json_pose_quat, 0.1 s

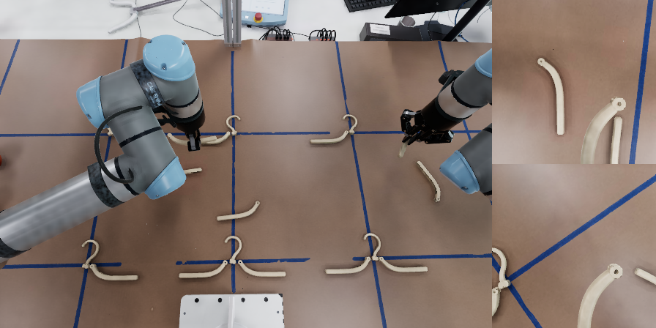R 502 -497 141, 0 0 -100, -57 -82 0, 11. L 511 86 141, 0 0 -100, 99 12 0, 12. Camera 190 -22 798, 36 -3 -93, -3 -100 2
{"right": {"position": [0.502, -0.497, 0.141], "rotation": [0.001, 0.953, -0.301, -0.002], "gripper": 0.011}, "left": {"position": [0.511, 0.086, 0.141], "rotation": [0.000, 0.665, 0.747, 0.003], "gripper": 0.012}}

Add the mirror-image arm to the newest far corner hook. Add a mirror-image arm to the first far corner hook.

{"right": {"position": [0.511, -0.496, 0.138], "rotation": [0.001, 0.974, -0.226, -0.001], "gripper": 0.000}, "left": {"position": [0.518, 0.116, 0.137], "rotation": [-0.003, 0.670, 0.742, 0.000], "gripper": 0.000}}
